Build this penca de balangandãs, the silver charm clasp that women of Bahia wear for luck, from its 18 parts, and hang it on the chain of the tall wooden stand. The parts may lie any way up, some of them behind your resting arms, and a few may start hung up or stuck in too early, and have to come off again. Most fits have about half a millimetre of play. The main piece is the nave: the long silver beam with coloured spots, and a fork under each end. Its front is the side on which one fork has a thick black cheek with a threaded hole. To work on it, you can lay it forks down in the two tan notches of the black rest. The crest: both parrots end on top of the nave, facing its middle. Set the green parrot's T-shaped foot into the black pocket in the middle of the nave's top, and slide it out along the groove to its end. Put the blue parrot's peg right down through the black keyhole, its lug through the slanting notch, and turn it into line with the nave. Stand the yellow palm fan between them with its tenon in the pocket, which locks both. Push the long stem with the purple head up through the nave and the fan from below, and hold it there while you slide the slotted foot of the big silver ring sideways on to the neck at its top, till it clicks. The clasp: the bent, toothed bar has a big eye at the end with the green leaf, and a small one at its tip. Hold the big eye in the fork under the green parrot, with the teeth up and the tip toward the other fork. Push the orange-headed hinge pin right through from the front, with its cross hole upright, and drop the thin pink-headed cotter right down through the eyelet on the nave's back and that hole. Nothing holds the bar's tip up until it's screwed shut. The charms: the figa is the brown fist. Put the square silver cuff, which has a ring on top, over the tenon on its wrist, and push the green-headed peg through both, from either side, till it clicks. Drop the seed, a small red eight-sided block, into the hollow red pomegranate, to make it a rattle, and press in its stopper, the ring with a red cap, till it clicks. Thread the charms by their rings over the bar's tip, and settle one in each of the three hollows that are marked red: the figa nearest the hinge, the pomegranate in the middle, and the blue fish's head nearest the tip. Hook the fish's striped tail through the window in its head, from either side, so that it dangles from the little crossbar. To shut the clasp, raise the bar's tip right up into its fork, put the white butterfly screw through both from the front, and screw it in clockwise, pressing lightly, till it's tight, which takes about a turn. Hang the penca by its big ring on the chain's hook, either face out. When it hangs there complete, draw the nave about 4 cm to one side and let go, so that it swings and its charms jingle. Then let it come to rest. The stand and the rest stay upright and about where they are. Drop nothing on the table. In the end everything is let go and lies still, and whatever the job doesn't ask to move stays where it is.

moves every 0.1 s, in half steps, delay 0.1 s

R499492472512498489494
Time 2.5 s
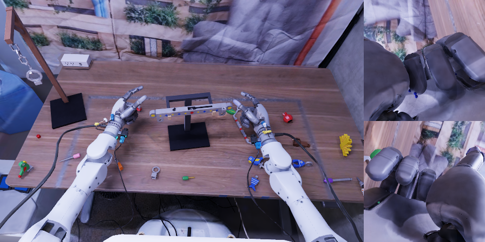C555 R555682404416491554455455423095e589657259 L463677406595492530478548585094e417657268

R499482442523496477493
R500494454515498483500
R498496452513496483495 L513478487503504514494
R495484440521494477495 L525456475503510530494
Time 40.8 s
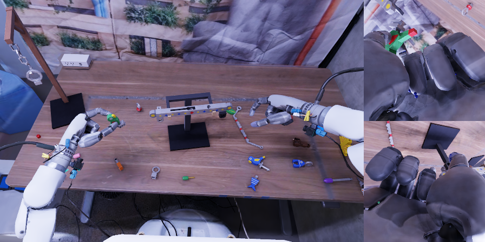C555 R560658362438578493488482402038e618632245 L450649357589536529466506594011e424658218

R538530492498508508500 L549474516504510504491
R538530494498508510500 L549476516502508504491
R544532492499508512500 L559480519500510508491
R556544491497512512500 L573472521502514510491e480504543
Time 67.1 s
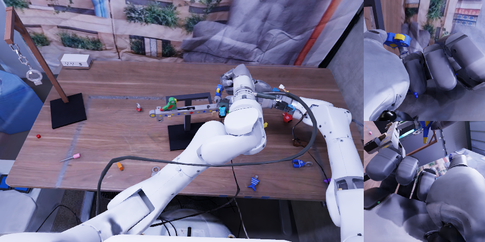C555 R544643393414450490549425455039e597635287 L529639375432552551540469586023e470650287

L482506509500494502490
L484504509502496500490
Re508492502 L484504509502496502490e513508477
Re508490502 L484504509502494502490e519508473
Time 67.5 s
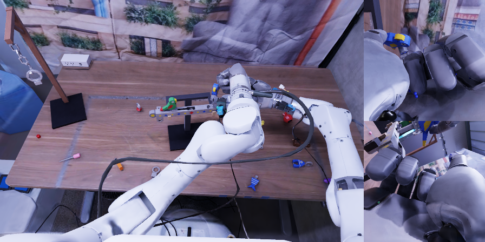C555 R544642393414449490549425455039e597635287 L526639377429550549538468587023e470651286

R500506498 L490508502
L490506504498496500490
L492500504
L496498502e508502490
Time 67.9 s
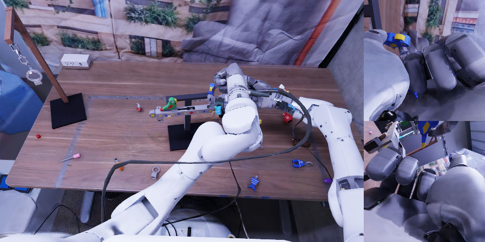C555 R544643393414450490549425455039e598634287 L524641378427550547535469588023e472652283

L498496502e506502490
hold
hold
hold
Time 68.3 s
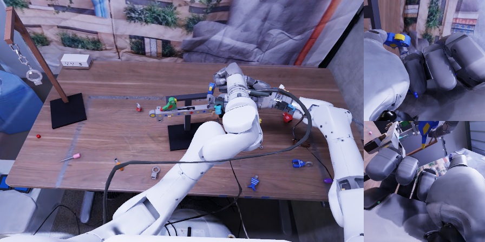C555 R544643393414450490549425455039e598634287 L524640378427550547535468588023e473652282

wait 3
L500502496504502498490
L498506494508504498490
L496514494
L498518496e501510478
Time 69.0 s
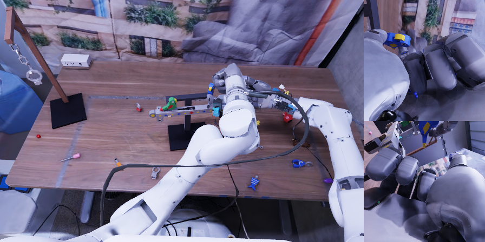C555 R544643393414450490549425455039e598634287 L524641378429550549536465587023e472653280

L500514498e509506478
L502514496
L498508498
L498504500
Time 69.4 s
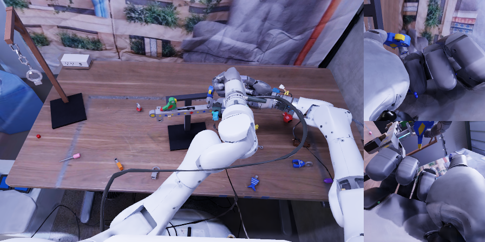C555 R544643393414450490549425455039e598634287 L524643377429549550536465586023e472655277

hold
hold
Le509500488
Le509502488
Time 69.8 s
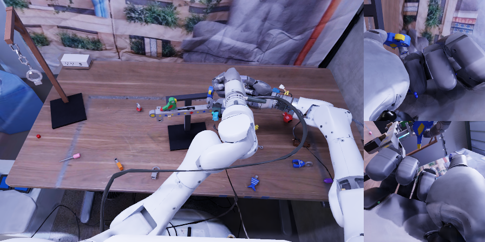C555 R544643393414450490549425455039e598634287 L524643378429549550536465586023e472655277

L498504498
hold
L498500502
hold
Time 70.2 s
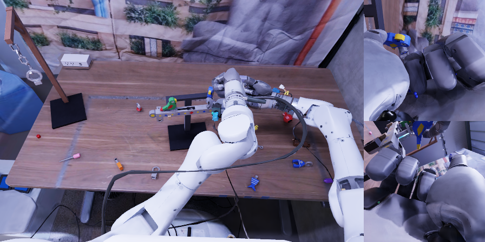C555 R544643393414450490549425455039e598634287 L523644377429549550536465586023e473655276

L498500504
L500500504
L502500502
L502500500
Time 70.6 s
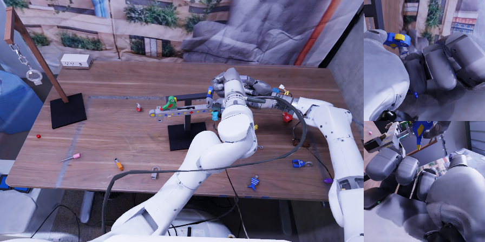C555 R544643393414450490549425455039e598634287 L523644378428549550536465587023e473655276

L502498498
L502498496
hold
L500498498
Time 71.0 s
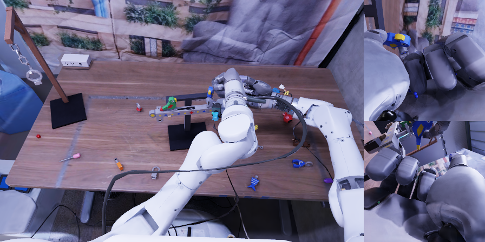C555 R544643393414450490549425455039e598634287 L523644378428549549536465587023e473655276

hold
L498500500
hold
L498502502
L500502502
Le508500494
